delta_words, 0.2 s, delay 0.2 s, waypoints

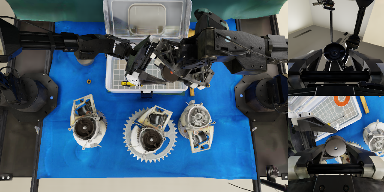R 78 508 175, -16 98 11, 84 20 -50, 52. L 66 524 185, 87 -12 -47, 48 2 88, 62. Camera 784, 0 98 21, 100 0 0

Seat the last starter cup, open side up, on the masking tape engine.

R right 0 tipaway 0 close 41 L right 5 up 15 near 8 cw 1 tipright 2 open 1
